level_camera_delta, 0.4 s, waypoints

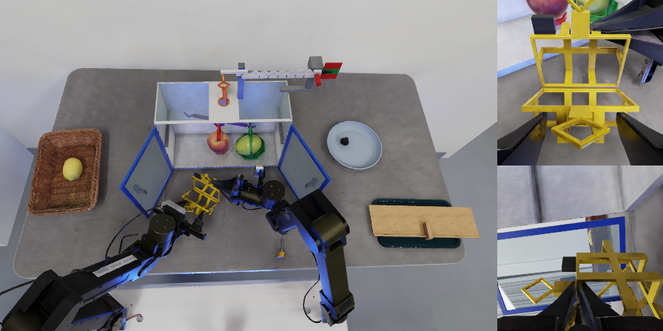R -57 894 352, -95 0 31, -4 99 -14, 3. L -120 923 283, 43 53 74, 88 -4 -48, 59. Camera 1002, 4 91 42, 100 -5 0

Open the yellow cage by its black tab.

R498501497500499500497 L495496493501500499501
